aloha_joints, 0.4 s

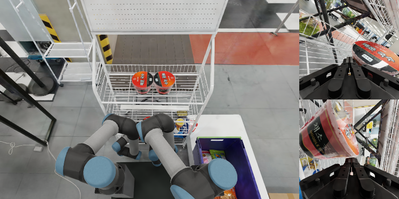R joints -151 23 83 -266 -121 -80, 450 3 535, 95 -7 -30, 30 -1 96, 1. L joints -196 38 63 -272 -115 -32, 482 142 468, 75 -65 -15, -46 -67 58, 1. Camera -112 37 1817, 54 2 -84, 1 -100 -1
[-3.422, 0.669, 1.098, -4.747, -2.000, -0.558, 0.02, -2.639, 0.396, 1.454, -4.635, -2.118, -1.389, 0.01]

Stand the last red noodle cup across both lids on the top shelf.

[-3.341, 0.684, 1.132, -4.776, -2.081, -0.586, 0.01, -2.541, 0.349, 1.480, -4.556, -2.190, -1.360, 0.00]
